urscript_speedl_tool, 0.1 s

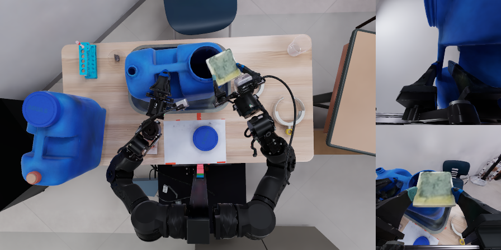R 80 767 144, -46 31 83, 89 9 45, 72. L -107 821 153, 25 2 97, 2 100 -3, 16. Camera 1214, -4 100 -3, 100 4 0

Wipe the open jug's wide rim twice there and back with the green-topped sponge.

speedl(in_tool([0.017, -0.113, 0.050, -0.05, 0.02, -0.01]), a=5) # right
rq_move(171) # right
speedl(in_tool([0.007, -0.006, -0.001, 0.00, 0.00, 0.00]), a=5) # left
rq_move(255) # left
